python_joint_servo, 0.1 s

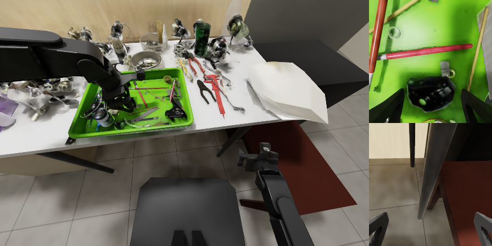R joints 31 9 -4 -113 -1 -3 26, 385 -278 -161, 83 -11 -55, -3 -99 15, 99. L joints 94 -55 -112 107 81 -14 -62, 502 231 22, 6 -14 -99, -92 -38 0, 68. Torso joints 160. Base. Camera 221 24 356, 51 0 -86, 1 -100 1
right.servo_j([0.535, 0.149, -0.074, -1.972, -0.019, -0.044, 0.462])
right.gripper.move(0.099)
left.servo_j([1.633, -0.962, -1.957, 1.865, 1.412, -0.253, -1.078])
left.gripper.move(0.068)
torso.move(0.160)
base.move(0.000, 0.000, 0.000)

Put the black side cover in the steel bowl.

left.gripper.move(0.063)
